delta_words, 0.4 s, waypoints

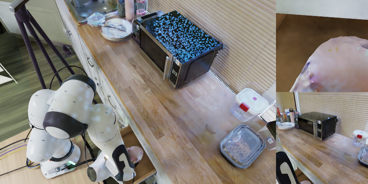R -32 1136 310, 52 74 42, 62 0 -78, 76. Camera 983, 0 82 57, 100 0 0

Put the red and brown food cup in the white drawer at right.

R right 3 down 9 away 2 tipaway 0 close 7
